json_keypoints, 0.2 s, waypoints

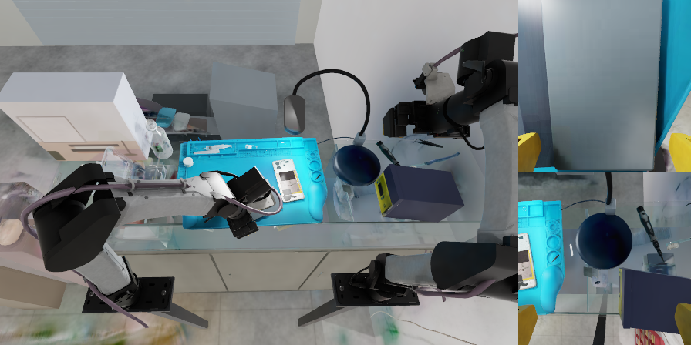R 280 -351 301, 47 2 -88, 0 -100 -2, 94. L 208 30 36, 32 -15 -94, -90 -37 -24, 85. Camera -114 2 762, 52 -3 -85, -2 -100 2
{"right": {"points": [224.3, -353.6, 407.2, 280.0, -294.4, 302.3, 280.6, -408.0, 300.0]}, "left": {"points": [169.7, 47.6, 148.5, 160.3, 10.6, 23.1, 254.8, 49.5, 48.8]}}

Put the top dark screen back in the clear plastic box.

{"right": {"points": [224.2, -353.6, 407.2, 280.0, -294.2, 302.3, 280.7, -408.1, 300.0]}, "left": {"points": [170.6, 53.7, 142.6, 157.5, 18.6, 16.8, 253.6, 57.7, 40.9]}}
